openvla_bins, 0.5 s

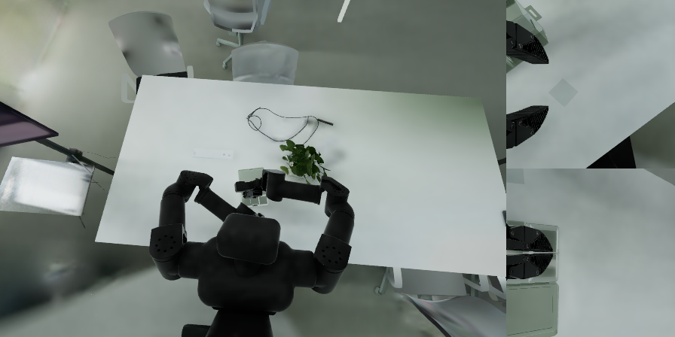R -44 150 1269, -41 33 85, -13 -94 31, 2. L 24 301 1222, 27 23 94, -57 82 -3, 63. Camera 1360, 0 -31 -95

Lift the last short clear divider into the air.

128 128 128 128 128 128 0 141 139 141 130 118 233 144
